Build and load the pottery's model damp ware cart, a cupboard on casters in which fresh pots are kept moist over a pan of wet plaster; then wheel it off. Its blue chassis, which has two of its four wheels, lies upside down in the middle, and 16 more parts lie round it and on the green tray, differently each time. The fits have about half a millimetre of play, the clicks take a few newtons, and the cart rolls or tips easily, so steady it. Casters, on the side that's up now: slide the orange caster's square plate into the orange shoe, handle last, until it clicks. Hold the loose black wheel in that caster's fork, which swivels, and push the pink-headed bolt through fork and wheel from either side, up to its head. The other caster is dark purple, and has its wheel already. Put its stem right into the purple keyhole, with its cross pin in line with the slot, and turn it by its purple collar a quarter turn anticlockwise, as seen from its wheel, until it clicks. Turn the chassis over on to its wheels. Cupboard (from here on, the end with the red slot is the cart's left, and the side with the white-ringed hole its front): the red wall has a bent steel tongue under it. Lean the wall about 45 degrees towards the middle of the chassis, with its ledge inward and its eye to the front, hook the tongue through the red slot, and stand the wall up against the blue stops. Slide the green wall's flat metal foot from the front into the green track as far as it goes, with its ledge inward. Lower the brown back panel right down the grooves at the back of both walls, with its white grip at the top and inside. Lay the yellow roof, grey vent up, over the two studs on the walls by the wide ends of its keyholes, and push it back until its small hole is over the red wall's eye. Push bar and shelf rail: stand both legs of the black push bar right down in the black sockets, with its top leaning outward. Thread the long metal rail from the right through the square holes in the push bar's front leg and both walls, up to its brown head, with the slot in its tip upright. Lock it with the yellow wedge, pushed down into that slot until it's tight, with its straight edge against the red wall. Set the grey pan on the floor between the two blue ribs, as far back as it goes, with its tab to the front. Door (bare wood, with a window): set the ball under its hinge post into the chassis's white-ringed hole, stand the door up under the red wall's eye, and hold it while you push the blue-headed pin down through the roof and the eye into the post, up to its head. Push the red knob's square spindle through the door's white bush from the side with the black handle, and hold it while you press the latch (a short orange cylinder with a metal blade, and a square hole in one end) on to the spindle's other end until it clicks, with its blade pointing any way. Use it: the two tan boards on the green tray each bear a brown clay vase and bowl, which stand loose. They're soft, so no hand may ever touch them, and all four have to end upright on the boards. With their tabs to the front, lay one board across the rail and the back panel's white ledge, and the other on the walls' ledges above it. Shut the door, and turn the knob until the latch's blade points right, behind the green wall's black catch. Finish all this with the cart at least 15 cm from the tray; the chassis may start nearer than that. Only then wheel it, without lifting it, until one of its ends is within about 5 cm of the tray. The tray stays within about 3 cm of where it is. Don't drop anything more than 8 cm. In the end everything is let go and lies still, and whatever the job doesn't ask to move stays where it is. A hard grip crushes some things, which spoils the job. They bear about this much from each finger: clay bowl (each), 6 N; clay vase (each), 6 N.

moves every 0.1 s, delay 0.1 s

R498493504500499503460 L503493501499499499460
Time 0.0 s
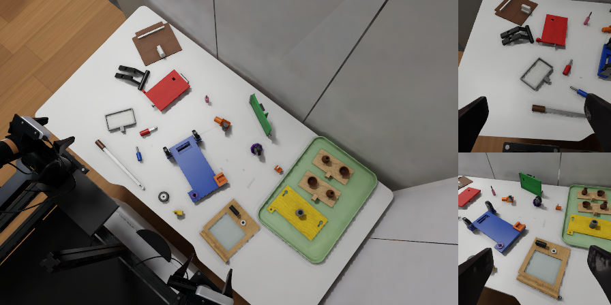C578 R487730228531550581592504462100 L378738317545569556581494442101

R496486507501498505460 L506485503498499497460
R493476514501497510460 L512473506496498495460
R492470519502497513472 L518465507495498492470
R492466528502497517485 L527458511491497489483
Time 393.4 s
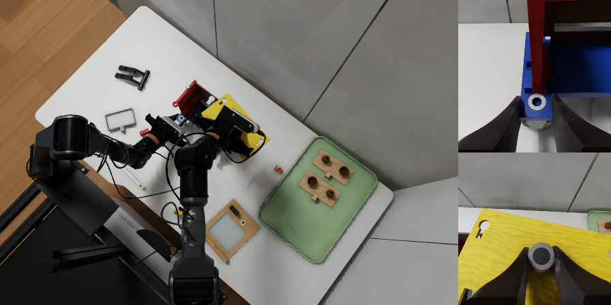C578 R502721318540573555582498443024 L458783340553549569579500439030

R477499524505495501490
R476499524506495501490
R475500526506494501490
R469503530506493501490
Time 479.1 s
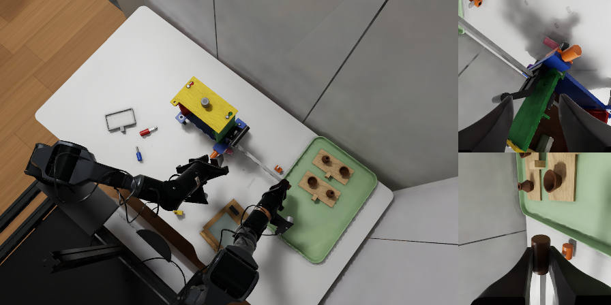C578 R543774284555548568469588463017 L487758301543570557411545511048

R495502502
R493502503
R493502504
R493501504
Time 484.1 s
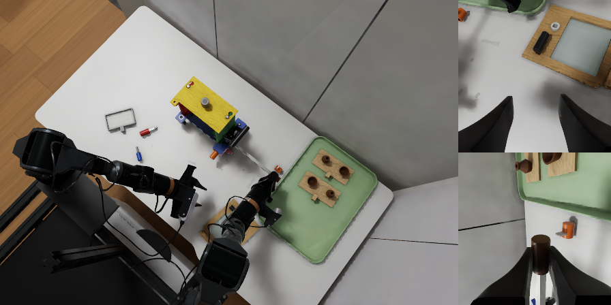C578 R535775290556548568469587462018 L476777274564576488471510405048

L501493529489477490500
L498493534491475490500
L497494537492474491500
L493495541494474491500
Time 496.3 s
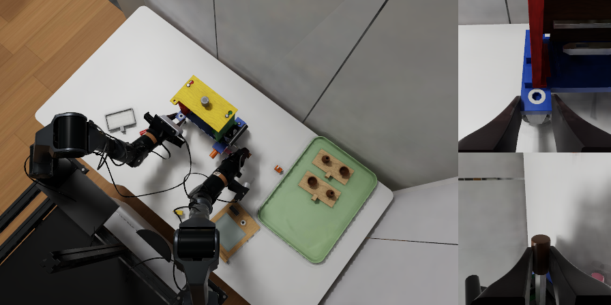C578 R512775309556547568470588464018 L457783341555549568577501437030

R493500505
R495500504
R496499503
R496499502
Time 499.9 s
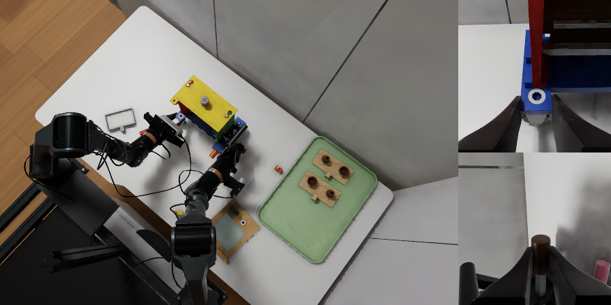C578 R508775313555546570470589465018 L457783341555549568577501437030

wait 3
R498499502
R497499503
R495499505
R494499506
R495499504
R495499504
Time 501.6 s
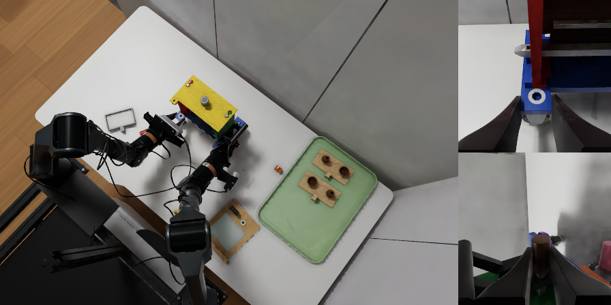C578 R503775318554546570471589465018 L456783341555549568578501437030

R497499503
R497499502
R498499502
R497499502
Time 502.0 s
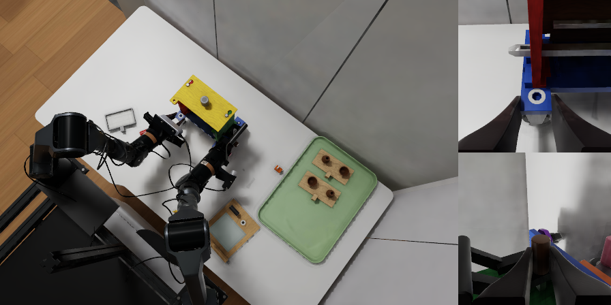C578 R502775319555546570471589465018 L456783342555549568578501437030

R497499502
R498499501
R498499501
R498499501
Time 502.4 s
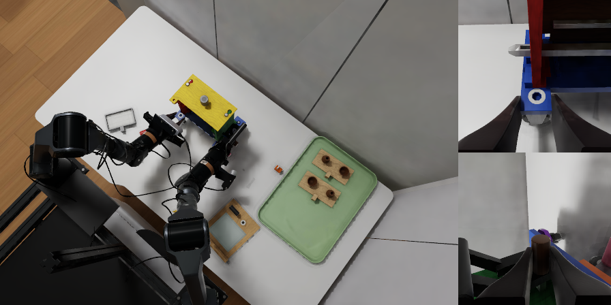C578 R502775319555546570471589465018 L456783342554549568578501437030

R498499501
R498499501
R498499501
R498499501
R498499501
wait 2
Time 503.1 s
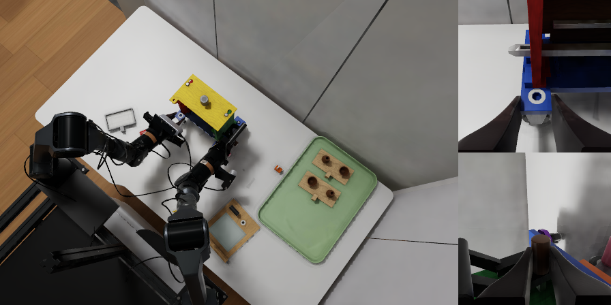C578 R502775319555546570471589465018 L456783342554549568578501437030

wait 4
R499500501500499500514
R499500501500499500507
R499500501500499500505
R502501499
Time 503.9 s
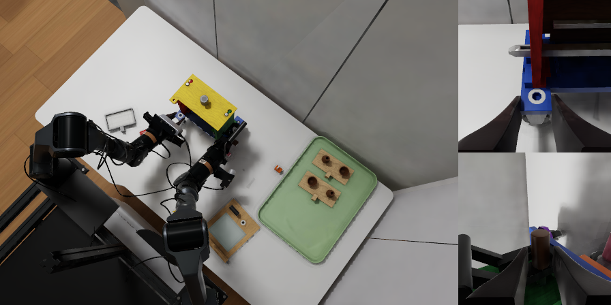C578 R501774320554546570470589465026 L456783342554549568578501438030

R504502498
R504502498
R504502498
R504502498
R504502498
R504501498
R504501498
R504502498
R504502498
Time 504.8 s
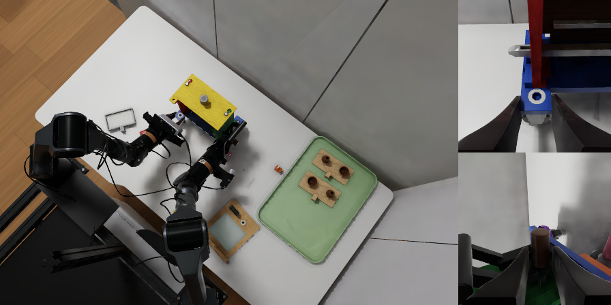C578 R500774320554545571470589465025 L456783342554549568578500438030

R504502498
R503502497
R503502497
R503502497
R503501498
R503501497
R503501498
R503501498
R503501498
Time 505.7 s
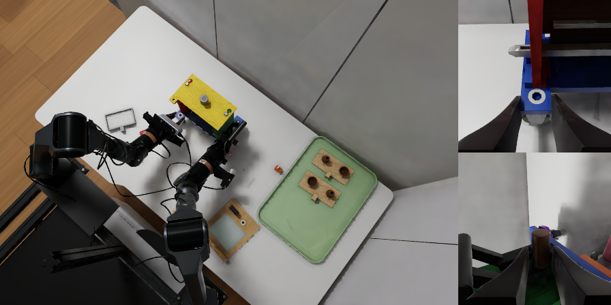C578 R501774320554545571471589465025 L456783342554549568578500438030

R503501498
R502501498
R502501498
R501501498
R501501498
hold
R502501499
R501500499
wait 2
R496496494
R491492489
R483487482
R479485476
R475487472499499504500
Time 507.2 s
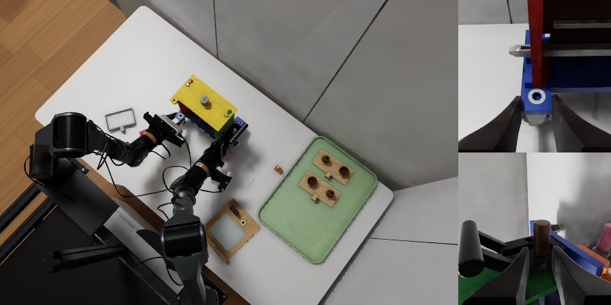C578 R497772317553546571472589464025 L456783342555549568578501437030

R473491470496496507500
R473500476493492511500 L500501500500498500490
R473509482491489514500 L501501500
R474514486489488516500 L501501500500497500490
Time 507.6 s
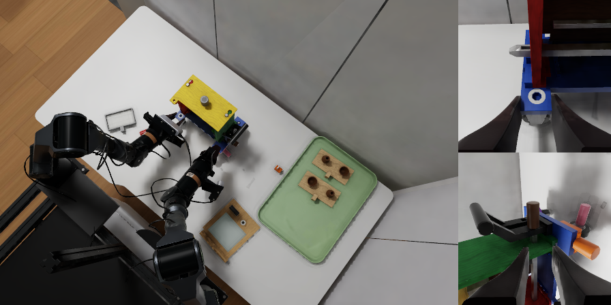C578 R488768309544553572467585458025 L456783341555549568578501437030

R475516488489487516500 L501502500500496500490
R477515488488486515500 L501502501500494500490
R478515487488485514500 L500503501500493500490
R478514484488485514500 L500503501500493500490
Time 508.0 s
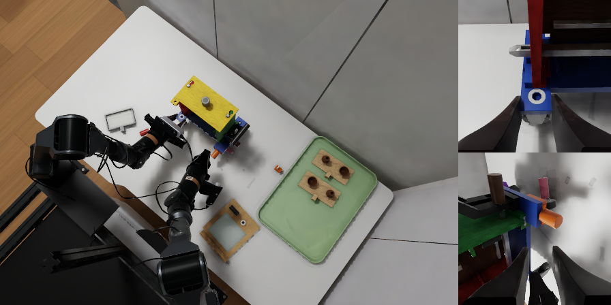C578 R480773305522568570461572443025 L457783340553549569579501439030

R478513482488485514500 L500503502500492500490
R479511478487486514500 L500503502500492500490
R480510475486487514500 L500503502500491501490
R481508471485487514500 L499503503500490501490
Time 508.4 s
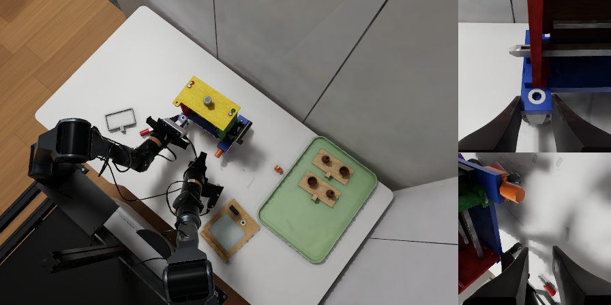C578 R473776300500578562462558428025 L459783340549549572582501443030

R482507468485486514500 L498503503500490501490
R483505464484486513500 L497503504499490500490
R484504461484486513500 L497503504500490501490
R485502457483487512500 L496503504500491501490
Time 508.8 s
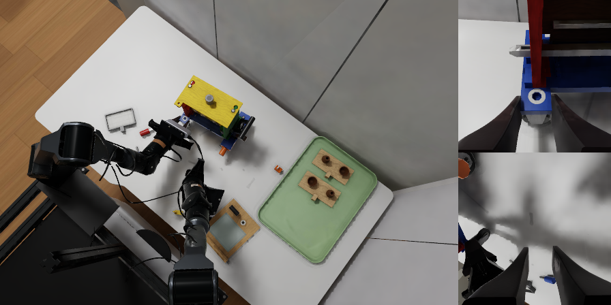C578 R467777290479585548468540414025 L460783339544549576586500450030

R486501455483487512500 L496503503500492501490
R487499453483488512500 L496503503500493501490
R489498455483489511500 L496504503500494501490
R492498467487493508500 L496504504500495501490
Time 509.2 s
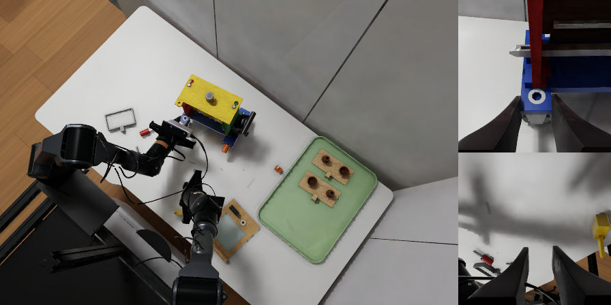C578 R463777277462588528478521405025 L461783339539549578590501455030

R494498472489494507500 L496503503500495501490
R495498475491496506500 L496503503500496501490
R495499476491496506500 L497504502500496501490
R496499482493497504500 L496504502501497501490
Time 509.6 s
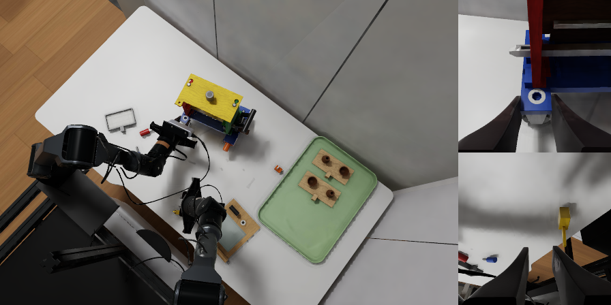C578 R462776268455588515484509402025 L461783339536549579591501458030

R495501486494498503500 L496504502501497501490
R494503487495499503500 L496504503
R494504488495499503500 L496503503
R494504489495499503500 L496503503
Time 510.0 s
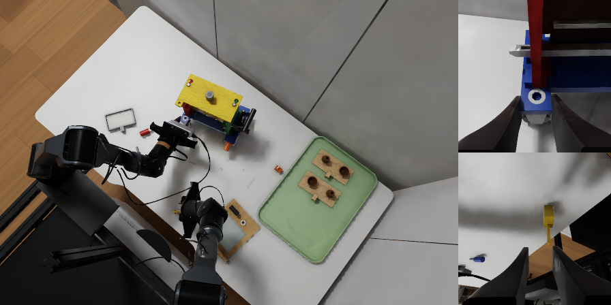C578 R461776264452587510488504401025 L461783339536549580591501459030

R493505492496500503500 L496503503
R493508494496500502500 L496503503
R492510495497501502500 L496503503
R494508497497502502500 L497503503
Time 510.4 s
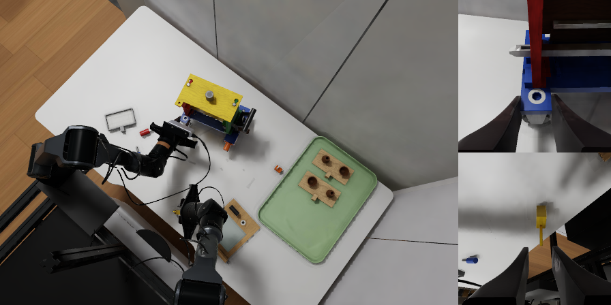C578 R460777262451587507490502401025 L461783339535549580591501459030

R495505499498502502500 L497503502
R496503500498502502500 L498503501
R497503500 L498503501
R497503500498502501500 L498503501
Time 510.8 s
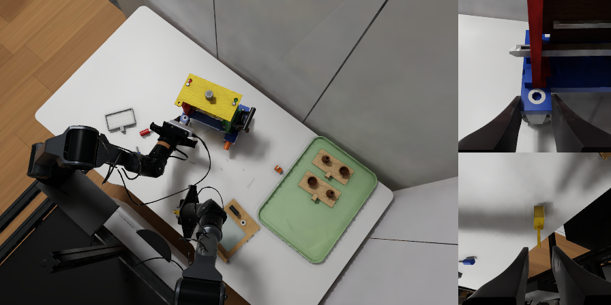C578 R460778261451587506490502400025 L460783339535548580592501460030

R497503500498502501500 L498503501
R497502500498503501500 L498503501
R497502500498502501500 L498503501
R497503500498502501500 L498502501
R497503500498502501500 L498502501
R497502500498502501500 L499502500
R497502500498502501500 L499502500
R497503500498503501500 L499502500
R497503500498503501500 L499502500
R498503500498502501500 L499502500
R498502500498502501500 L499502500
R497502500498503501500 L499502500
R497502500498503501500 L499502500
R497502500498503501500
R498502500498502501500 L499502499
R498502500498502501500
R498502500
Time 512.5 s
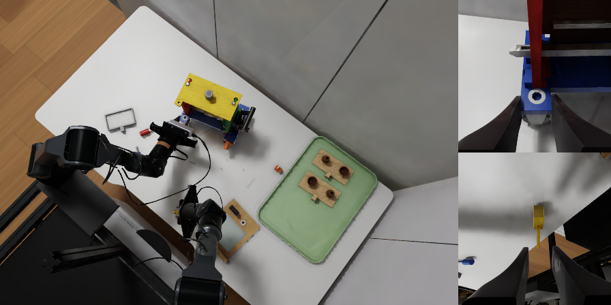C578 R459778261451587506491501400025 L460783340534548581592501460030

R498502500
R498502500
R498501500
R499501501
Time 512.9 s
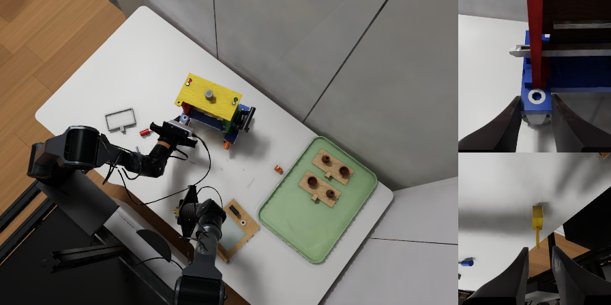C578 R459779261451587505490500401025 L460783340534548581592501461030

hold
hold
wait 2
R495507502501501501500 L500501500499500500517
R491513503 L500501500499500500517
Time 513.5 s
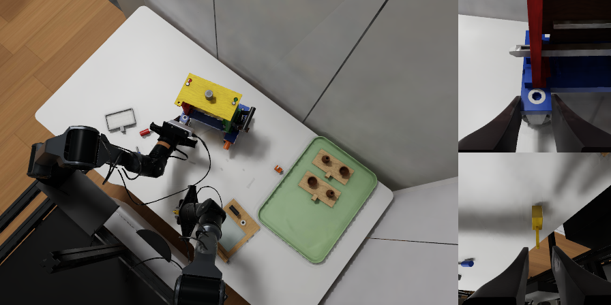C578 R459779261450587505489500401025 L460783340534548581592501461030

R492513501 L500501500499500500514
R492513500
R493512499
R493511499
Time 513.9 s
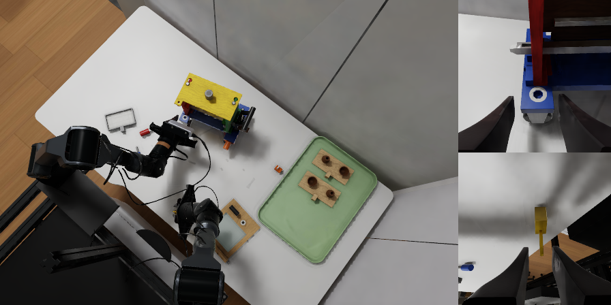C578 R456783262450586507487500401025 L460784340534548581592502461045

R494510498
R496507498
R496507498
R496507498
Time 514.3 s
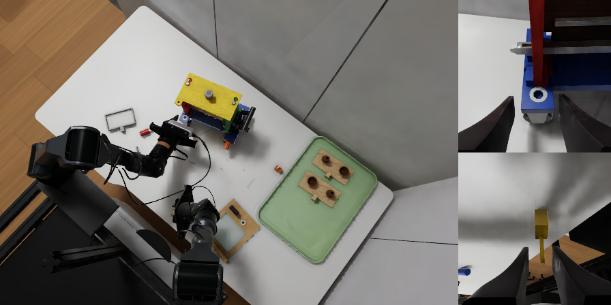C578 R454786263450586507487500401025 L460784340534548581592501461045

R495508498
R496507498
R497505498500500500475
R498503498500500500475
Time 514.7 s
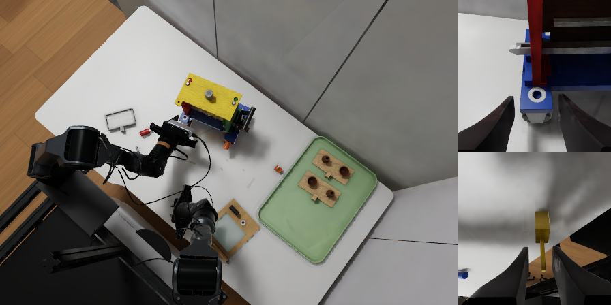C578 R453788263450586507487500401018 L460784340534549580592501461045

R499501497500500500489
R500501497
R500501497
R500501497
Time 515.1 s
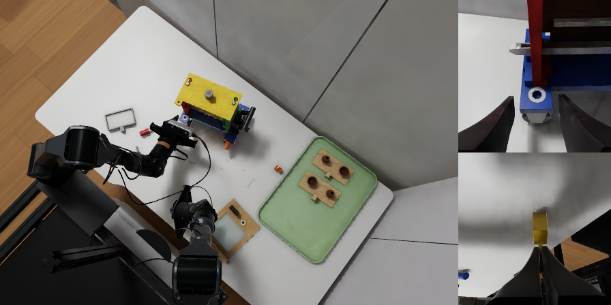C578 R453788263450586507486501401003 L460784340534549580592501461045

R500501497
R500501497
R500501497
R500501497
R500501497
R500501497
R500501497
